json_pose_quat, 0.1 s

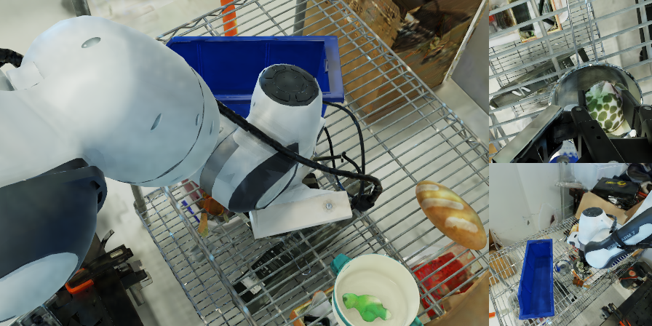R 584 109 35, -4 1 -100, -97 23 4, 39. Camera 341 -244 931, 24 44 -86, 88 -48 0
{"arm": {"position": [0.584, 0.109, 0.035], "rotation": [0.013, 0.620, -0.784, -0.014], "gripper": 0.039}}

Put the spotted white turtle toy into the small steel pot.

{"arm": {"position": [0.591, 0.108, 0.028], "rotation": [0.001, 0.624, -0.781, -0.005], "gripper": 0.000}}
